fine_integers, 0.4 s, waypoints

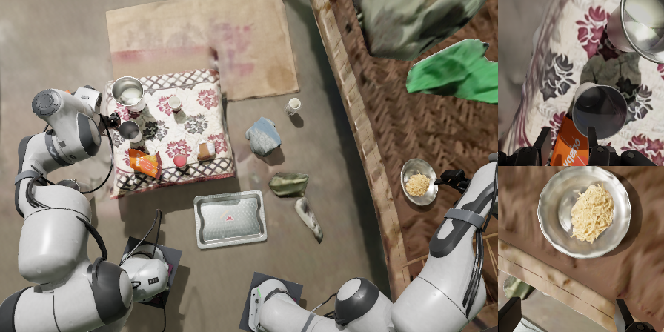R 537 -580 592, 0 0 -100, -52 -85 0, 85. L 444 512 337, 10 -8 -99, 74 -66 13, 36. Camera 289 115 1386, 17 -10 -98, 28 -95 15
53716,-57953,59206,30210,-8502,27,8533,44365,51217,33673,27628,12386,953,3584

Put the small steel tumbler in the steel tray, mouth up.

53623,-57888,59152,30204,-8527,14,8588,45328,50329,24190,27532,12401,867,3540
